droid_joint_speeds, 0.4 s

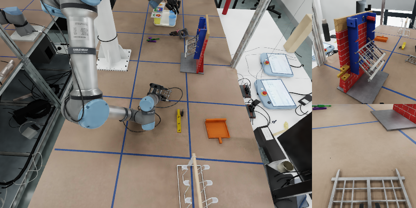R joints 36 -87 71 19 113 11, 394 -372 18, 21 74 -64, 96 -28 0, 20. L joints -49 -96 -100 -177 -113 -24, 498 282 276, 41 -76 -50, -88 -47 0, 21. Camera 403 -1124 972, -2 58 -82, 100 6 1

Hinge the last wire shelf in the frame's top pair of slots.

[0.02, -0.03, 0.07, -0.04, 0.02, 0.00, 1.00, 0.00, 0.00, 0.00, 0.00, 0.00, 0.00, 0.77]
